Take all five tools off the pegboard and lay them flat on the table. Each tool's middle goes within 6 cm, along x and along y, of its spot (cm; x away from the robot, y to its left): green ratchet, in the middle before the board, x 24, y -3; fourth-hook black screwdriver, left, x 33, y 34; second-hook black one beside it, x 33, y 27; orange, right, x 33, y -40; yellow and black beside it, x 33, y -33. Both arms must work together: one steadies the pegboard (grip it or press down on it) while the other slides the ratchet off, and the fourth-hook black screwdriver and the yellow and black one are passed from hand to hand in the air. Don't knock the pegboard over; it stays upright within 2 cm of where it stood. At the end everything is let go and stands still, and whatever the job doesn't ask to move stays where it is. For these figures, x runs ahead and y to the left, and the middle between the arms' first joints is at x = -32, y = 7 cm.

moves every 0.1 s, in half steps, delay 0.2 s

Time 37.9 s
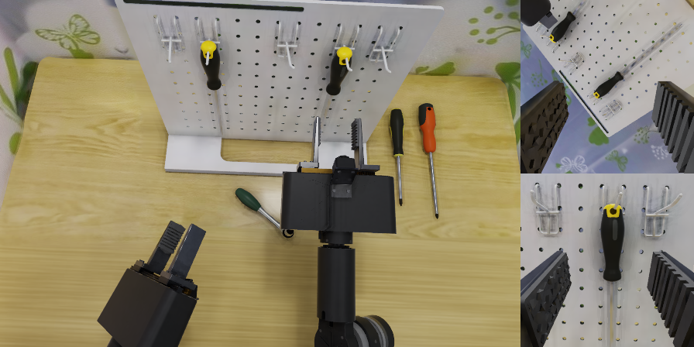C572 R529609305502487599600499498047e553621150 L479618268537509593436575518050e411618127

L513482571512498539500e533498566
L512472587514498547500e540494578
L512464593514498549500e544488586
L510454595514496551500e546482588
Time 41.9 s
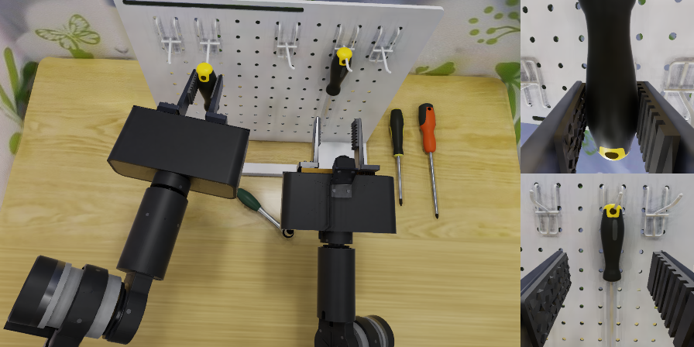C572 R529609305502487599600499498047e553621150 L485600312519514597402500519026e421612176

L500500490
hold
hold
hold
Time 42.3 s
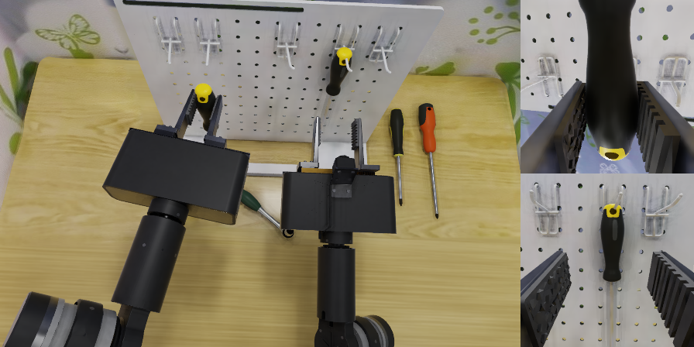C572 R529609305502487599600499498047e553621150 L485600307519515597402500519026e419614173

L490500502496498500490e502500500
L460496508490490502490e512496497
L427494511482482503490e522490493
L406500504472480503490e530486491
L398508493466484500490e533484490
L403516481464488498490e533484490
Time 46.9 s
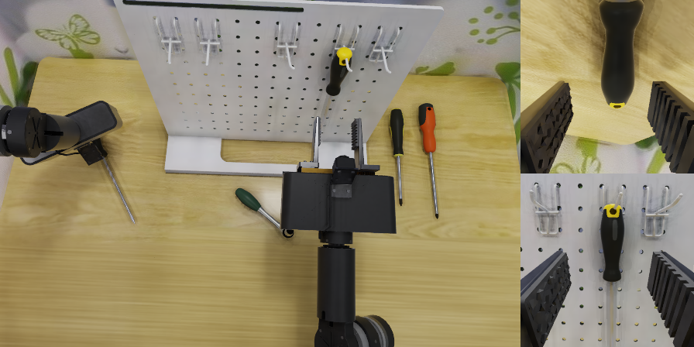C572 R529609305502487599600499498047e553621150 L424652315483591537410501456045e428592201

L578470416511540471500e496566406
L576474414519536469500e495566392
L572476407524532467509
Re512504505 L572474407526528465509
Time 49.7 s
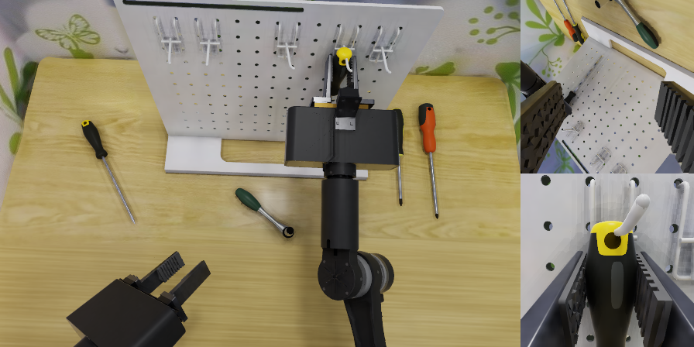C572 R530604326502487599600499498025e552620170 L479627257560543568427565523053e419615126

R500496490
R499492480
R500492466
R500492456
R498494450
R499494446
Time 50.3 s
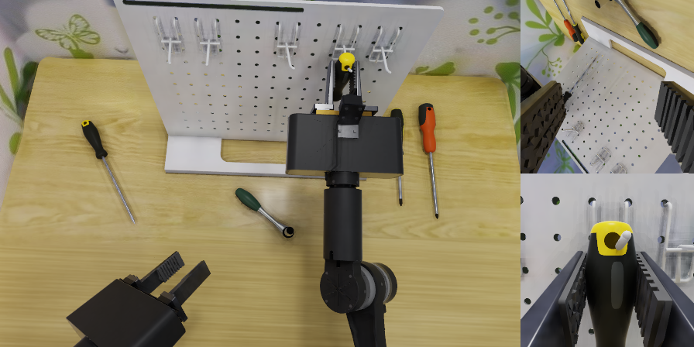C572 R530602320502487599600499498025e551620164 L479627257560543568427565523053e419615126

R477508433491486514490
R460518424485472527490
R449526434480466533490
R444532447476464535490
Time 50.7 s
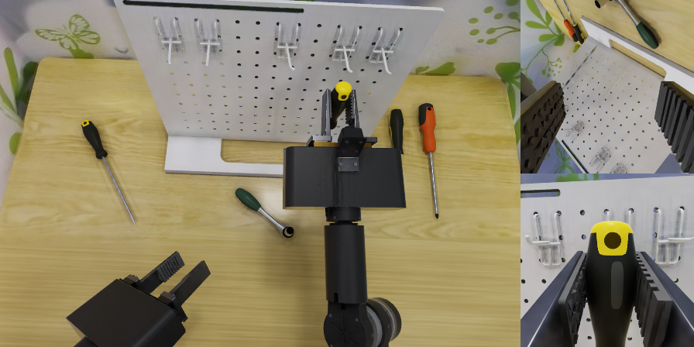C572 R525602307493492599599511508025e553621153 L479627257560543568427565523053e419615126

R444532459476462533490
R444528465476460533490
R452538462473460525490e554510509
R458548456469458519490
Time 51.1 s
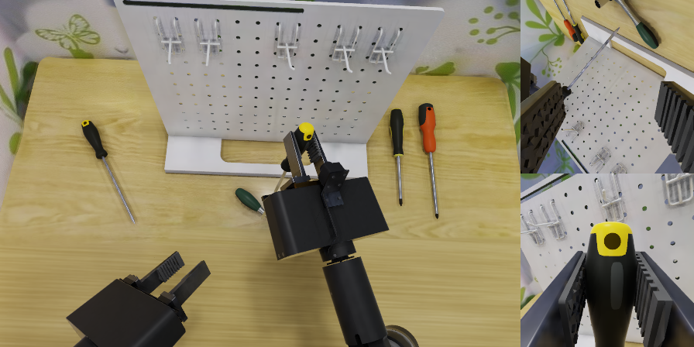C572 R512610296464505593586541531025e563623148 L479627257560543568427565523053e419615126

R462552456467458522490
R464552456469460523490
R460552454469460523490
R460550456469460523490
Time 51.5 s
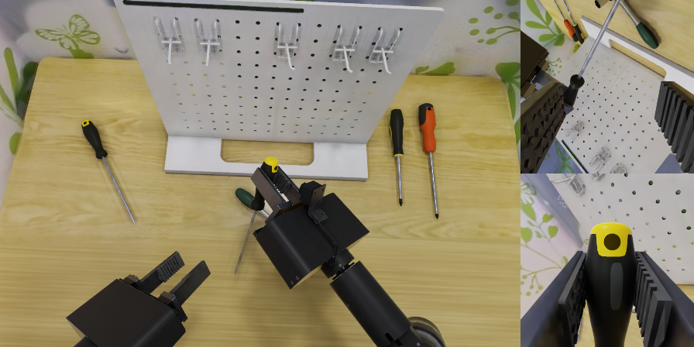C572 R502620286434516574564564543025e575624152 L479627257560543568427565523053e419615126

R456546456469460525490
R452542454467462524490
R440522453471466521490
R430502455475470519490
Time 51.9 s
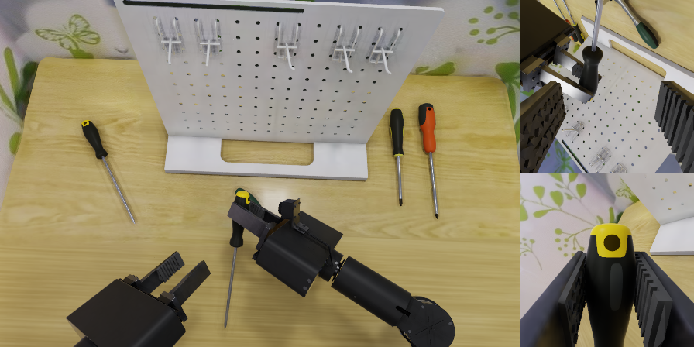C572 R491630275412516545536585539025e584624160 L479627257560543568427565523053e419615126

R441480469487484511490
R455464486e470500499
R461462486e472500495
R465464488
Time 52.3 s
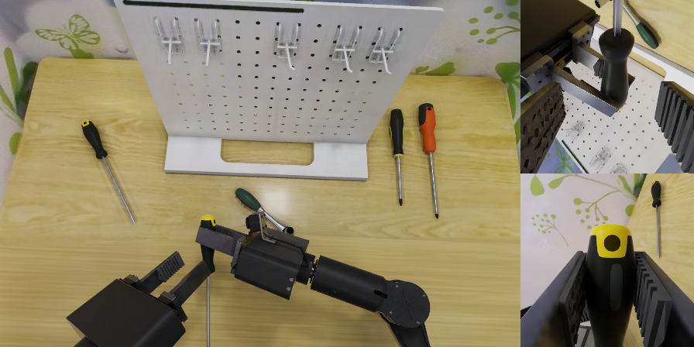C572 R480627268406513532524591534025e582624166 L479627257560543568427565523053e419615126

R480478493
R494492498
hold
hold
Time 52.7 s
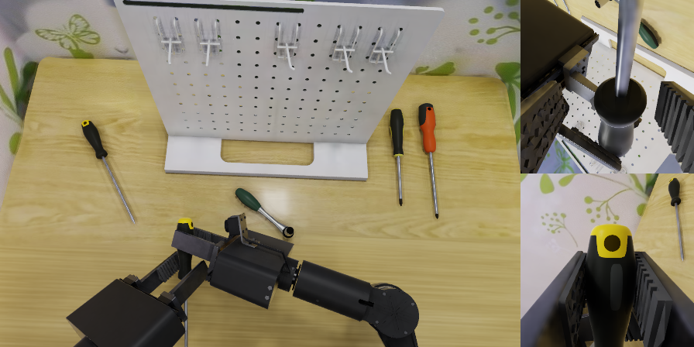C572 R475623266406513531523591534025e579624165 L479627257560543568427565523053e419615126

L498502500500500500480
L496504500500500500481
L496502500500500500460e467516510
L498500500500500500464e469514511
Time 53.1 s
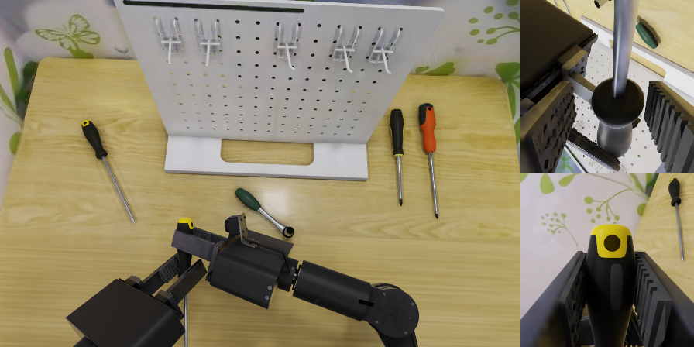C572 R475623266406513531523591534025e579624165 L479627257560543568427565523039e418615126

L498502502502502502479
L500500500502502500479
L500500500502500500479
hold
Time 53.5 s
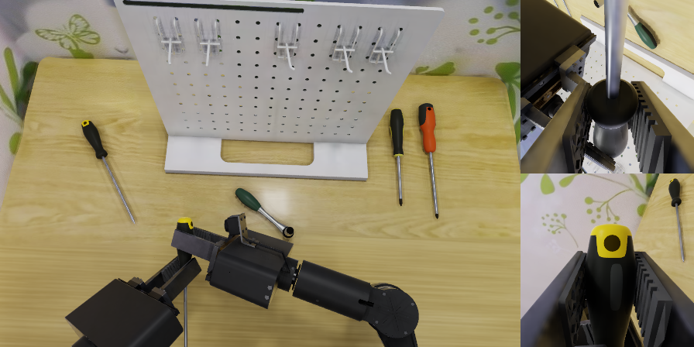C572 R475622266406512531523591534025e579624165 L479627258560543568428565523022e414617127

hold
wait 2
R500500500500500500532
R500500500500500500532
R500500500500500500522
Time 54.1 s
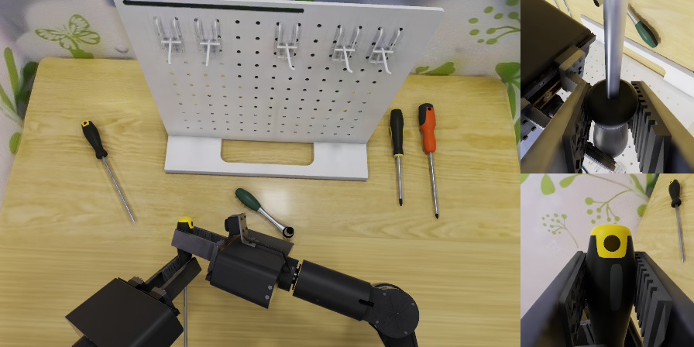C572 R475622266406512532523591534034e579624165 L479627258560542568428565523021e414617127

hold
hold
hold
hold
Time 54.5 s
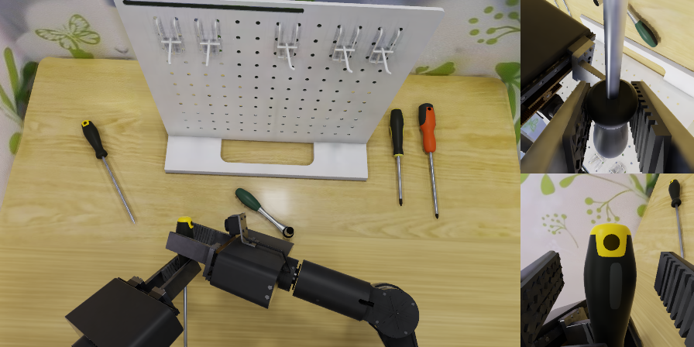C572 R475622266406512532523591534056e580624165 L479627258560542568428565523021e414617127

R522496491
R545494484
R576494492500500500524
R598494501500500498524
R586498512500500498508
R563500517
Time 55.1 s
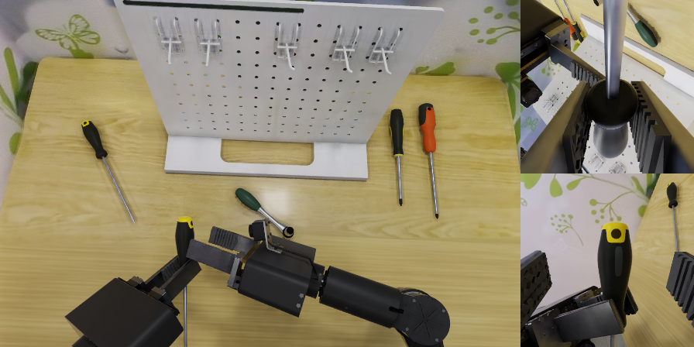C572 R489620264406512531522591534080e587624163 L479627258560542568428565523021e414617127

R531502512e510500502
R510502504e496502498
hold
hold
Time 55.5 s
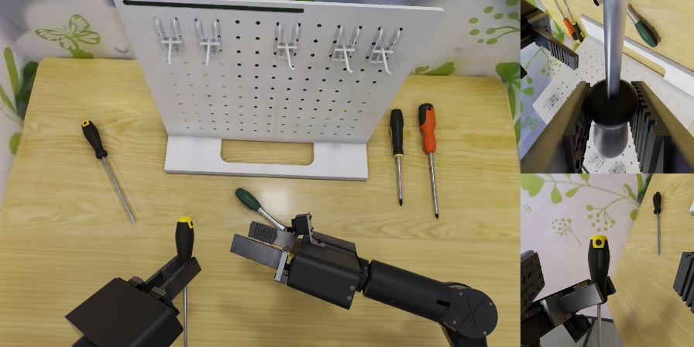C572 R497620266406512531523591534080e593623163 L479627258560542568428565523021e414617127

hold
L496504506498500502490e502500506
L485514519498498506490e503502518
L470526541495492512490e507502530
L453538558493488516490e510502547
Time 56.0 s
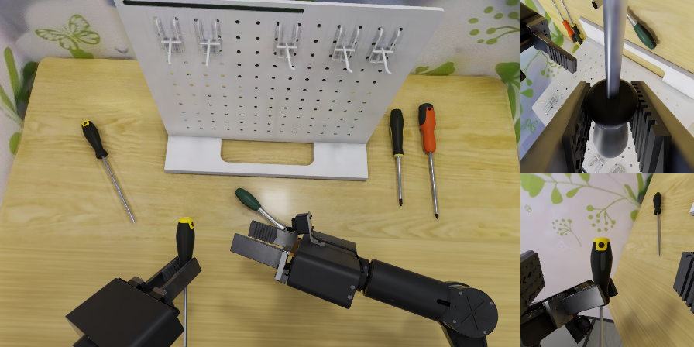C572 R497620266406512531523591534080e593623163 L478629259558544568426563522021e414617129

L442540573493486518490e511502559
L428546585489482522490e515500571
L414546592487480523490e516496581
L407540594487478523490e518492587
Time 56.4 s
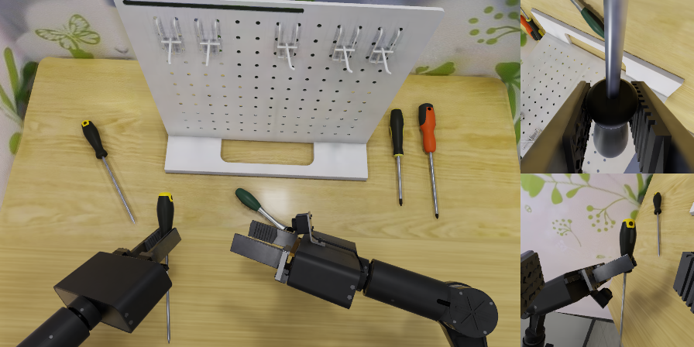C572 R497620266406512531523591534080e593623163 L464640273543558570415552509021e416617140

L402536591487474523490e518486589
L398526587485474521490e518482593
L398518581483474521490e520476595
L400510573483472521490e520470595
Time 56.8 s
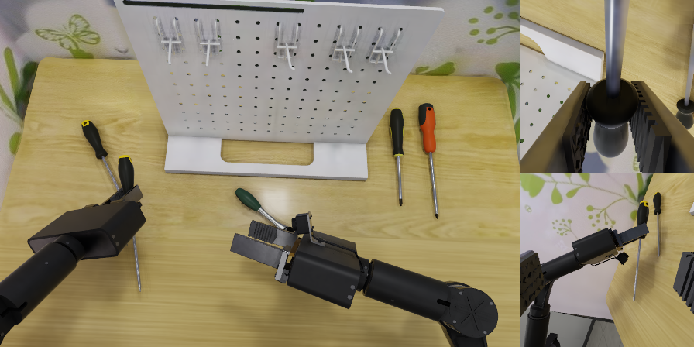C572 R497620266406512531523591534080e593623163 L445649289521570568408537490021e419616156

L409500564485472519490e518466589
L417492554485474517490e518462583
L428486545485478515490e516460579
L438480537487480513490e515460569
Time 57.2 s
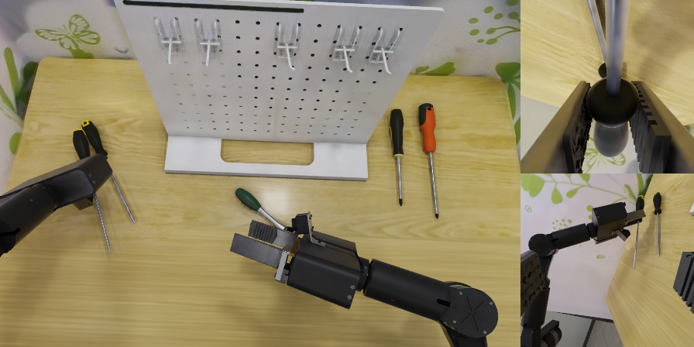C572 R497620266406512531523591534080e593623163 L420653304491581558408516463021e423609176

L449478530489480512490e513462559
L461476524492484510490e512466551
L471478517494488508490e508472538
L481482511496492506490e507478528
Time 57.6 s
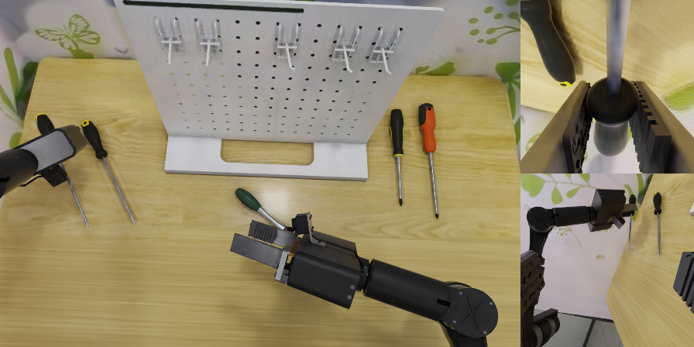C572 R497620266406512531523591534080e593623163 L408650310475584548414503450021e426602189

L490488508498496504490e505486516
L498494504e502494508
hold
hold
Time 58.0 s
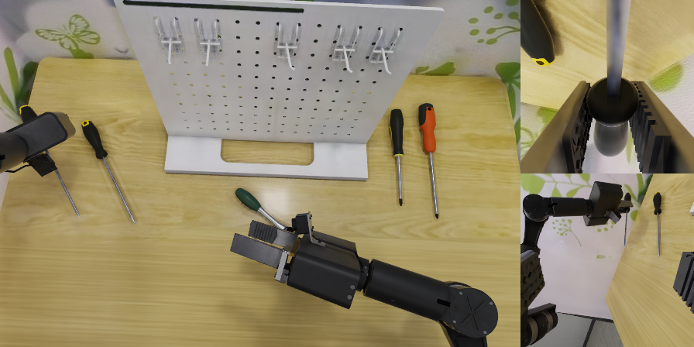C572 R497620266406512531523591534080e593623163 L405647311471584545416500446021e427598193

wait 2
L498534502e500500500
L498596502e498502496
L504610496e496504496
L506560492e498502498
L502514496
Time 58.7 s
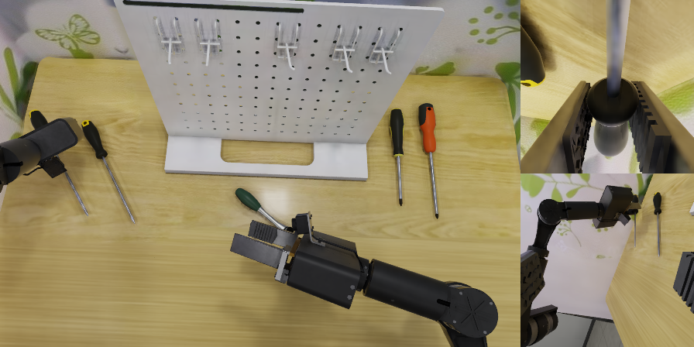C572 R497620266406512531523591534080e593623163 L405662312471584545416500446021e427598193

hold
hold
hold
L500500500500500500519
L500500500500500500519
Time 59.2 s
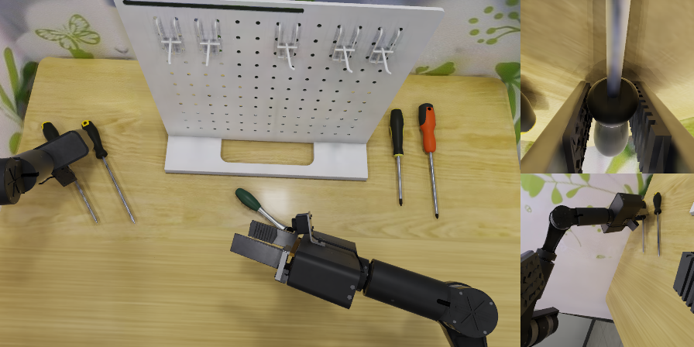C572 R497620266406512531523591534080e593623163 L405664311471585544416500446021e427598193

L500500498500500500512
hold
hold
hold
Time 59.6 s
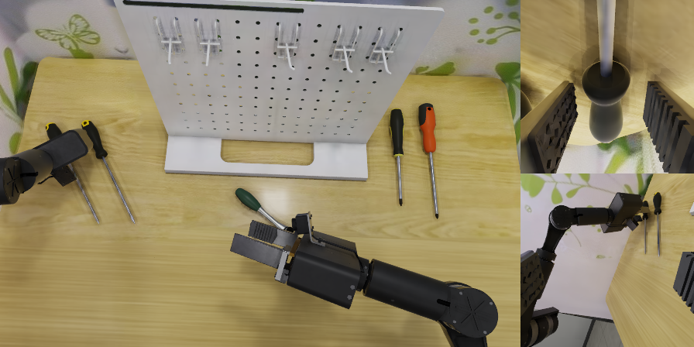C572 R497620266406512531523591534080e593623163 L405663311471585545416500446039e427598192

L506480490
L513460481500502500500
L530442463504510502500e500530450
L541430448508516504500e497540430
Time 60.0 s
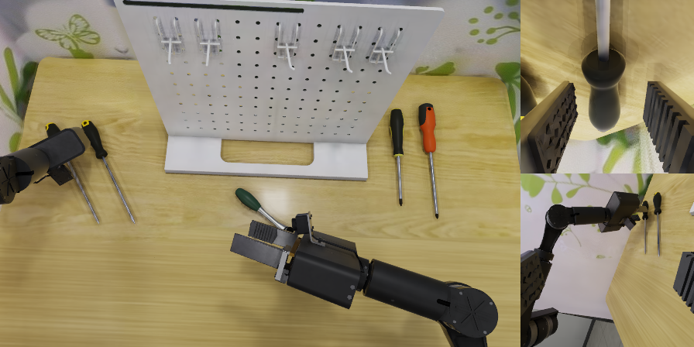C572 R497620266406512531523591534080e593623163 L406659310471585545416500446039e428600189

L549432434510522504500
L549434430510524504500
L554444426508524504540e492536418
L551446430510526506540e480536423
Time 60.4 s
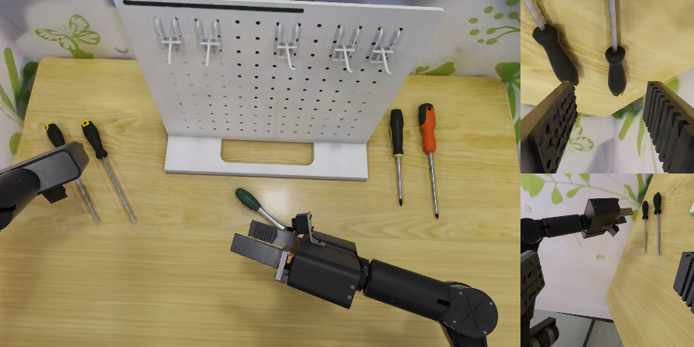C572 R497620266406512531523591534080e593623163 L416643298476580554409501460039e428606175

L535464448508520504523
L524478461506514502500
L511490480504506502500e475518485
L502500494e474514503
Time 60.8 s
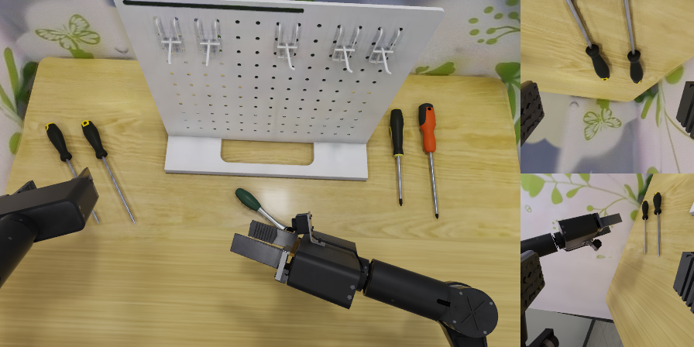C572 R497620266406512531523591534080e593623163 L425634286484577562403500474079e427611163

L496502500
hold
hold
hold
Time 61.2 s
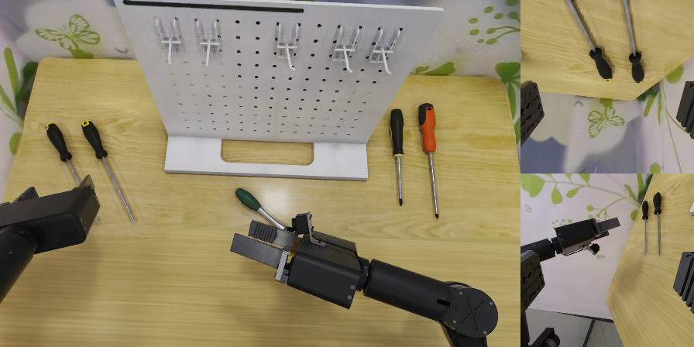C572 R497620266406512531523591534080e593623163 L425634285483576562403500475079e424613162

hold
hold
hold
hold
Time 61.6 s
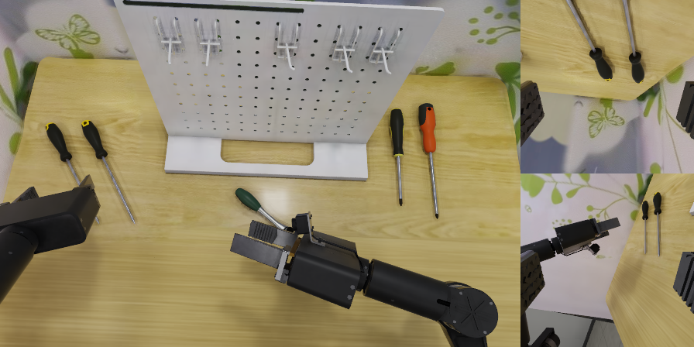C572 R497620266406512531523591534080e593623163 L425634285483576562403500475079e424613162

hold
hold
hold
hold
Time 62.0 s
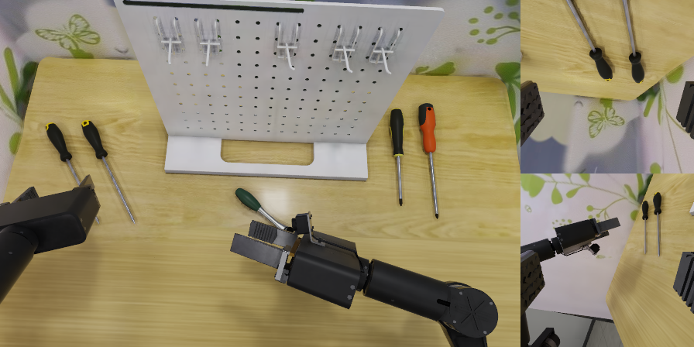C572 R497620266406512531523591534080e593623163 L425634285483576562403500475079e424613162

hold
hold
hold
hold
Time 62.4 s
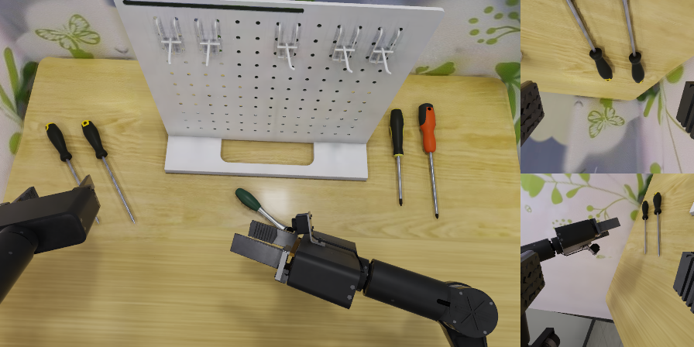C572 R497620266406512531523591534080e593623163 L425634285483576562403500475079e424613162

done
